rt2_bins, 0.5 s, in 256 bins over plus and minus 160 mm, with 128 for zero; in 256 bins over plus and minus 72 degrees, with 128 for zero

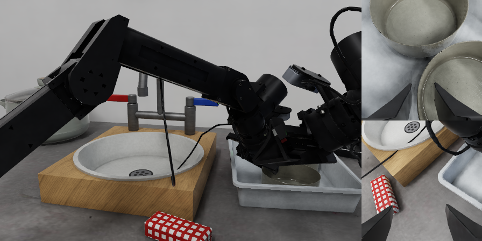R 239 -136 130, 38 66 -65, 69 -67 -27, 58. L 434 -160 33, 48 -36 -80, -64 -77 -4, 23. Camera -215 -75 311, 95 17 -26, 18 -98 0

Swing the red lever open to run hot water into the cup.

0 128 128 128 128 128 128 95 112 157 167 127 127 131 185
